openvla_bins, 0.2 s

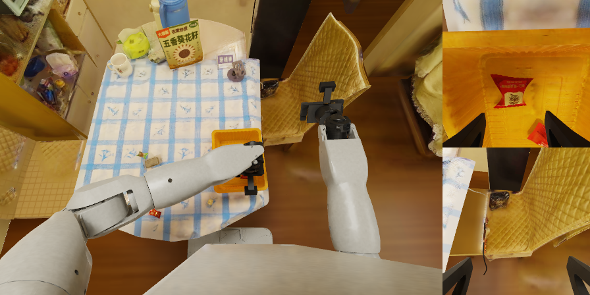R 351 -159 805, 10 -51 85, 99 -4 -14, 89. L 101 96 865, 1 36 93, -100 3 0, 54. Base. Head 0 69. Camera 932, 0 -36 -93

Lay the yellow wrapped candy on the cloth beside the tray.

128 128 128 128 128 128 253 95 126 119 129 122 120 153 128 128 128 128 128
